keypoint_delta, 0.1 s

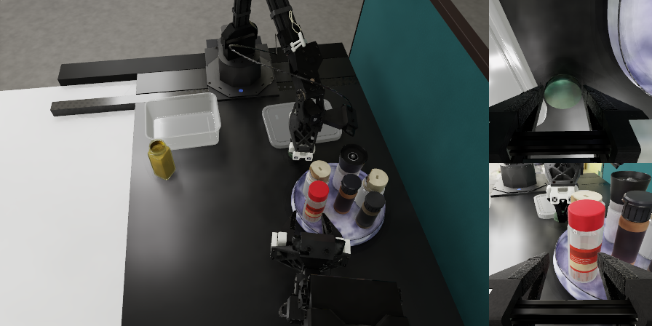R 136 726 389, 11 12 99, 99 -1 -11, 55. L 137 788 617, -2 100 2, -6 2 -100, 41. Camera 815, 0 81 59, 100 0 0

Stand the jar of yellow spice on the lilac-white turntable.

R488497498464497490473497511 L486461496506499535499502453
